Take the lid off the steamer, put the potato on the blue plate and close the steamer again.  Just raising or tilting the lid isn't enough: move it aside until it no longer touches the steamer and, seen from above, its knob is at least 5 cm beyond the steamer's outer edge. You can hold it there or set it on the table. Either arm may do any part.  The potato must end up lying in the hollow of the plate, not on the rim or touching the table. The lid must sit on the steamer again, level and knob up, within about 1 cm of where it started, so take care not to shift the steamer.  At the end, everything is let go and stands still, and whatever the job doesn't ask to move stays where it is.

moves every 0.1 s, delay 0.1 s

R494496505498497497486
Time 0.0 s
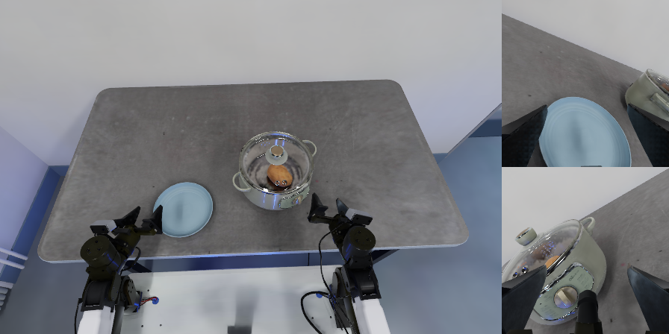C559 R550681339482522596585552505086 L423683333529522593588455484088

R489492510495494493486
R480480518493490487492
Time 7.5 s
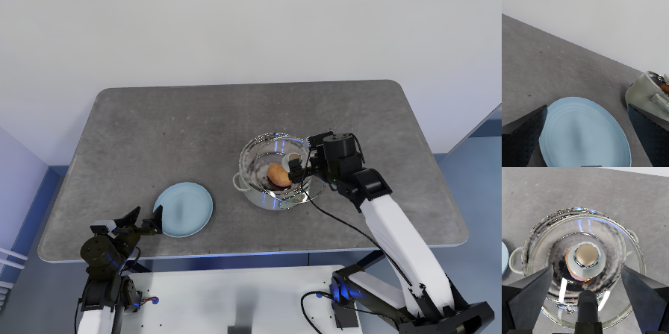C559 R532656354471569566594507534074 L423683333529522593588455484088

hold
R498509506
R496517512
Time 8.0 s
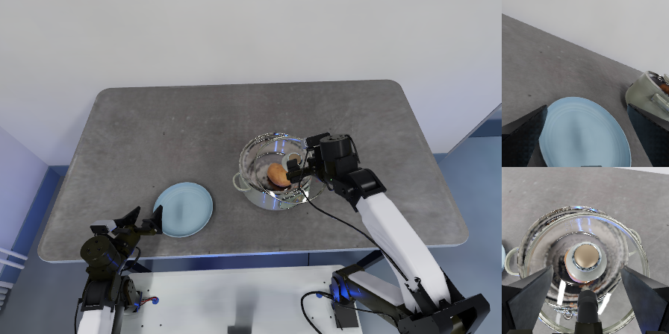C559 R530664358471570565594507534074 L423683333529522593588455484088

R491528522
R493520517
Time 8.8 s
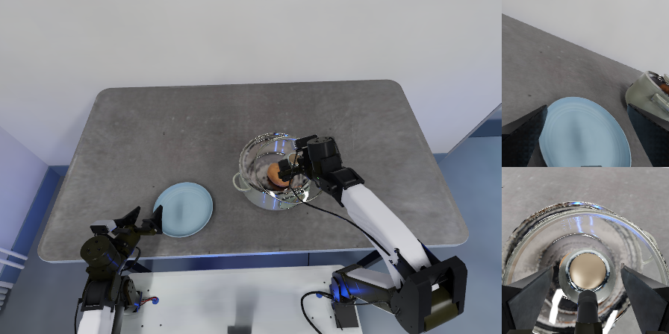C559 R527671363470569565593507535068 L423683333529522593588455484088

R500500501500500499460
R500499500500500500460
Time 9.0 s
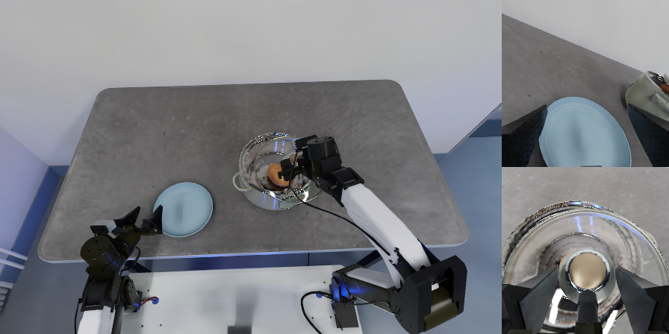C559 R527671363470570565593507535045 L423683333529522593588455484088

R500499500500500500460
R500499500500500500460
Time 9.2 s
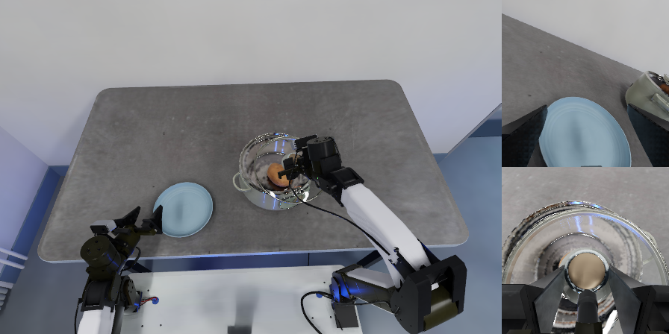C559 R527671363470570565593507535045 L423683333529522593588455484088

R500499500500500500460
hold
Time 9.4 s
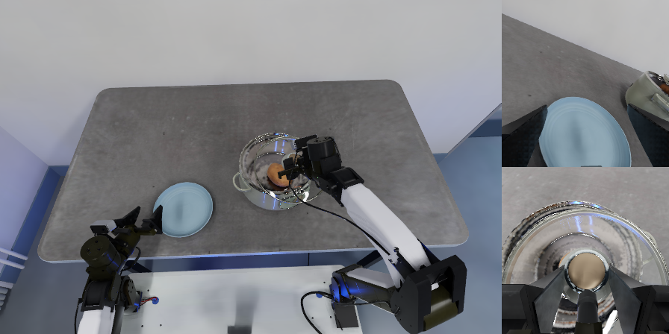C559 R527671363470570565593507535045 L423683333529522593588455484088

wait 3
R500488500498500498490
R500477500497500496490
R510466499497502495490
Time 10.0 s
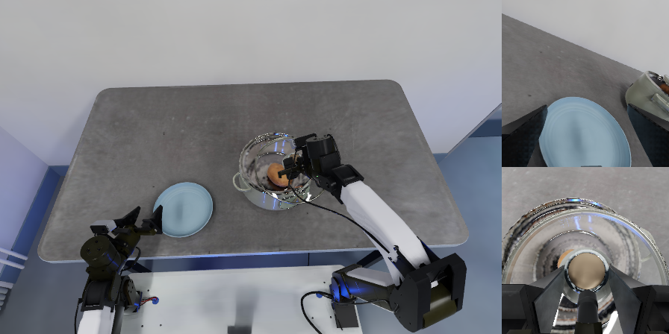C559 R528669362474576560594505534045 L423683333529522593588455484088

R518455501499504495490
R539467499502513497490
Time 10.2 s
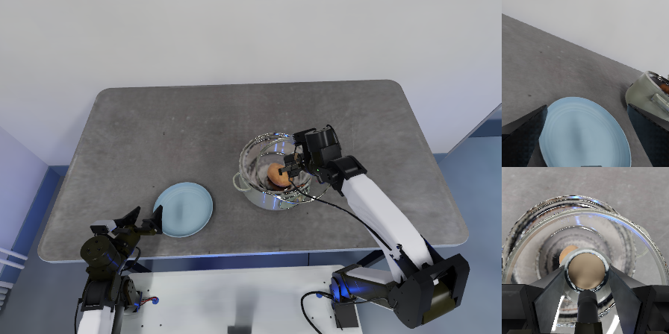C559 R532662362478577560595503531045 L423683333529522593588455484088

R557484495503520498490
R570497491502525498490
